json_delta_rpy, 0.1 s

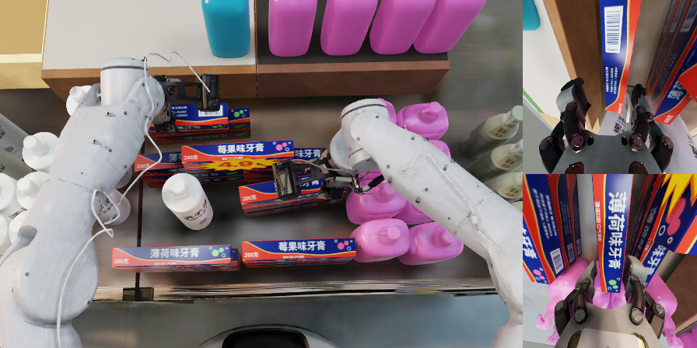R 482 -115 152, -8 23 -97, 99 14 -5, 47. L 649 185 172, 29 -14 -95, -96 -2 -29, 75. Camera 242 12 1127, 26 -1 -97, -3 -100 0

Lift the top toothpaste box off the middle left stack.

{"right": {"position": {"x": -0.1, "y": -0.6, "z": 8.4}, "grip": 0.44}, "left": {"position": {"x": 0.6, "y": -0.3, "z": -5.8}, "rotation": {"roll": -0.1, "pitch": 0.3, "yaw": 0.2}}}
